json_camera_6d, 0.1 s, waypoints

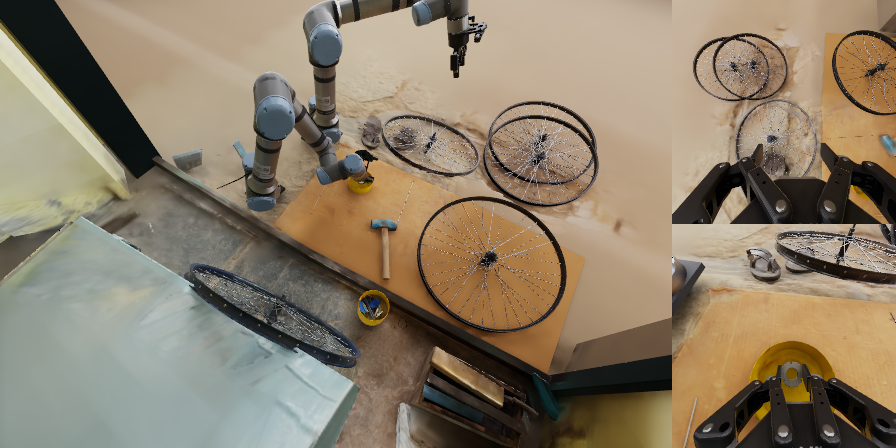R 125 -217 1550, 19 8 98, 92 35 -20, 35. L 511 -631 1316, 31 60 73, -44 77 -45, 87. Camera 1251, 0 -51 -86
{"right": {"position": [0.125, -0.217, 1.550], "rotation": [0.354, -0.935, 0.006, 0.916, 0.345, -0.203], "gripper": 0.035}, "left": {"position": [0.511, -0.631, 1.316], "rotation": [0.843, 0.185, -0.505, -0.441, 0.775, -0.453], "gripper": 0.087}}

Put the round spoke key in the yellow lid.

{"right": {"position": [0.125, -0.216, 1.553], "rotation": [0.357, -0.934, 0.007, 0.915, 0.348, -0.205], "gripper": 0.045}, "left": {"position": [0.510, -0.630, 1.316], "rotation": [0.842, 0.185, -0.506, -0.443, 0.773, -0.455], "gripper": 0.087}}
